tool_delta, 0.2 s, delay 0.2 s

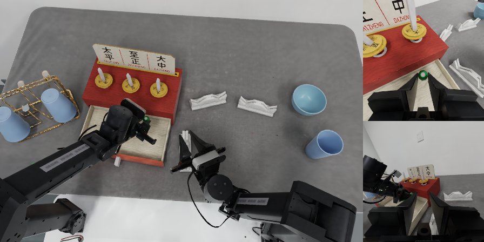R 32 715 247, -43 2 90, 89 20 42, 32. L -102 793 327, 41 70 59, 82 1 -57, 22. Camera 876, 2 92 38, 100 -2 0

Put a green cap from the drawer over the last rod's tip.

R500500500500500500502 L536436440497493504483
